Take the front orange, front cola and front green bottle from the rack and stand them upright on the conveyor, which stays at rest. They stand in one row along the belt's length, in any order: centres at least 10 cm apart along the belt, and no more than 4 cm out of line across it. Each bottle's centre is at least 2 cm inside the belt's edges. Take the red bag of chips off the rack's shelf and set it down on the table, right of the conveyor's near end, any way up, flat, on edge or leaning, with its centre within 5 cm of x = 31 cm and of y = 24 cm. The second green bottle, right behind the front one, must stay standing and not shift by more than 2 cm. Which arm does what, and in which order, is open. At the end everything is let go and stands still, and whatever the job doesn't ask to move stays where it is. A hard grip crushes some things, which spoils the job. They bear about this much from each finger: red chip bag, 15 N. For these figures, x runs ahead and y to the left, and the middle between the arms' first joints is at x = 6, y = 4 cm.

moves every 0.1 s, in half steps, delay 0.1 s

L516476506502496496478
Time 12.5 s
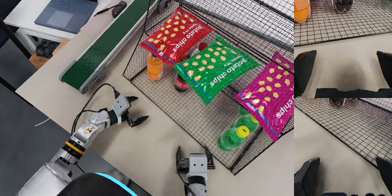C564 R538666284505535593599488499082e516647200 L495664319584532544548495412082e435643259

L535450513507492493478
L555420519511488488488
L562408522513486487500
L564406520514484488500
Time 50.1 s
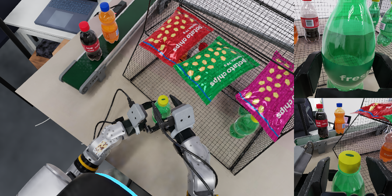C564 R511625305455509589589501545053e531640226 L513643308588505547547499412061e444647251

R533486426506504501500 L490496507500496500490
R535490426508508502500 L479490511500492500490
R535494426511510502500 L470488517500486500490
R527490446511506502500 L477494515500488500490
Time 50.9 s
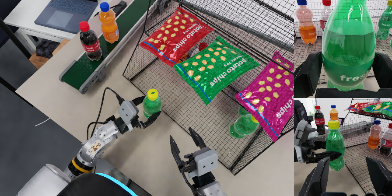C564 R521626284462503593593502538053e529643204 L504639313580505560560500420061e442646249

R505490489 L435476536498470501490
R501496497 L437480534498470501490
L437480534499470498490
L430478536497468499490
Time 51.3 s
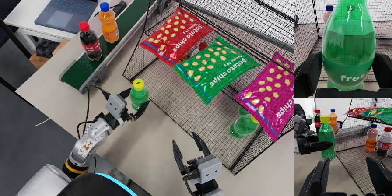C564 R522624282463500593593500537053e528643201 L494635318569505572572500431061e442646248

Re511492491 L434480534498470501490
Re510492489 L434480534498470501490
L430480536498468501490
L437482532500470500490
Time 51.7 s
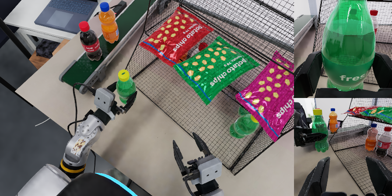C564 R522625282463500593593500537053e529642200 L481631325553505585585500447061e442647249

L435484533498468501490
L430486536498466501490
L439488531498470501490
L436494530498472501490
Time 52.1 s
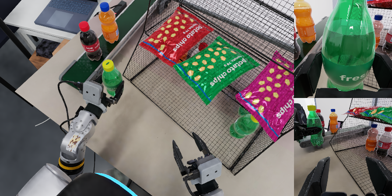C564 R522625282463500593593500537053e529642200 L471627330536505593593500464061e443647252

L431494533498472501490e487496523
L425492539498472501490e484494527
L422498542498470501490
Re510492493 L419504541497468499490
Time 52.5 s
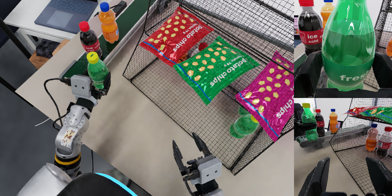C564 R522625281463500593593500537053e529642200 L461626335523504597597500477061e443646255

Re509492492 L422504537498468501490
L420500538499468503490
L420500538499468503490
L420502535499468503490
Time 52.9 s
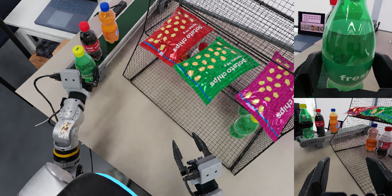C564 R522625281463500593593500537053e530641199 L450626341507505600600499494061e443646259

L443502523499478503490
L453500519499482503490
L457496519501484502490
L458496520502482503490
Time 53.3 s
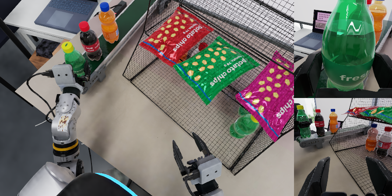C564 R522625281463500593593500537053e530641199 L440627345494506600600498507061e443645262

L462496518502484503490
L470496513502488503490
Re510492493 L478498507502492503490
Re510492493 L486504504
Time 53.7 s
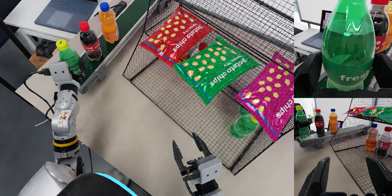C564 R522625281463500593593500537053e531641199 L437628347488506599599499512061e443645263

L489508505
L491508504
L492508503
L494508502
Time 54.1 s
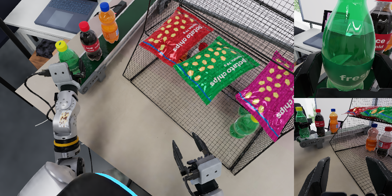C564 R522625281463500593593500537053e532640198 L436630347486505599599498514061e444645262

L494506502
L494502502
L494498502
L494498502
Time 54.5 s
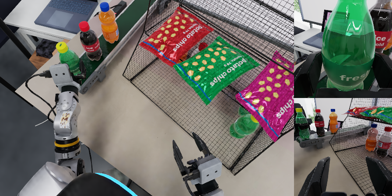C564 R522625281463500593593500537053e532640198 L436631347486505599599498514061e444645262

L492498503
L492498503
L494498502
L496496501
L496498501
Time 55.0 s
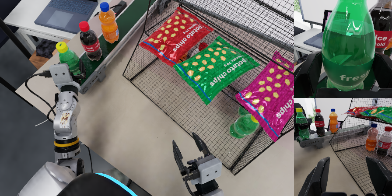C564 R522625281463500593593500537053e532640198 L435631348486505599599499514061e443645262

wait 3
L500500500
L500502500
L500504500
L501506502
L503506501499500498521
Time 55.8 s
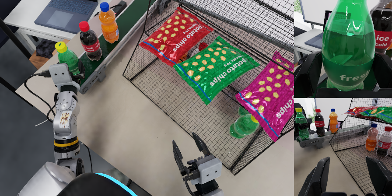C564 R522625281463500593593500537053e532640198 L434631348485505599599500515061e443645262

L503506501499502498521
L504504499499502498518
L504512499
L503514498494500499500
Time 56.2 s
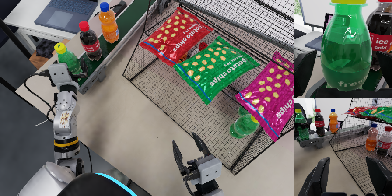C564 R522625281463500593593500537053e532640198 L435630348485503599599500515081e443645262

L503514498494500499500
L503514498
L506510470
L511504440
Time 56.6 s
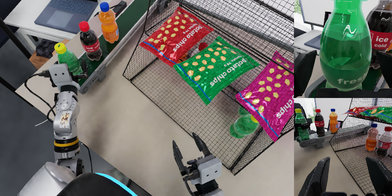C564 R522625281463500593593500537053e532640198 L435631347485505599599500515081e443645259

L512496437
L524486441503508505500
L534490439502512513500
L545492452503520522500
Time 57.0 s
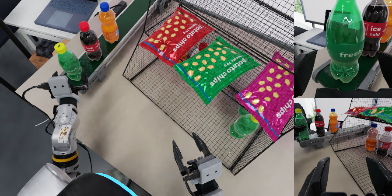C564 R522625281463500593593500537053e532640198 L437631336487505599599502513081e443646252

L550490470504526528500
L551490483505530533500
L549492484503530534500
L551492486503528534500
